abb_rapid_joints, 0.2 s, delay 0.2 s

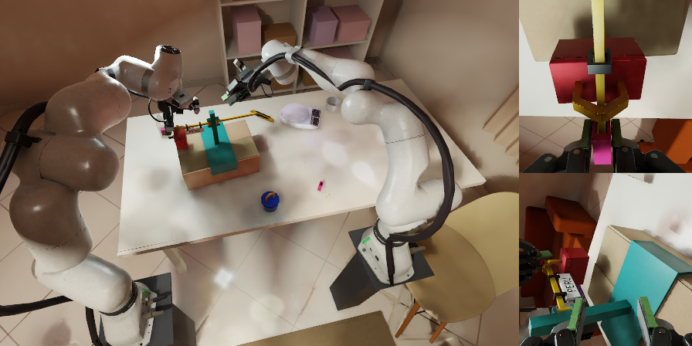R joints 4 53 30 -64 41 119 -22, 682 -2 271, -15 85 -50, 35 -43 -83, 50. L joints -35 15 9 -100 11 107 58, 555 260 274, -2 26 -96, -100 -6 0, 17. Camera -306 84 1084, 57 -13 -81, -23 -97 0
T_ROB_R: MoveAbsJ [3.9,52.6,30.4,-64.0,41.2,119.5,-22.0], vmax, fine, tool0;
T_ROB_R: g_MoveTo 49.8;
T_ROB_L: MoveAbsJ [-34.9,15.0,9.0,-100.1,11.3,107.1,58.3], vmax, fine, tool0;
T_ROB_L: g_MoveTo 16.7;

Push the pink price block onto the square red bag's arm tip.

T_ROB_R: g_MoveTo 50.4;
T_ROB_L: MoveAbsJ [-34.9,14.9,8.7,-100.2,11.3,107.1,58.1], vmax, fine, tool0;
T_ROB_L: g_MoveTo 0.4;
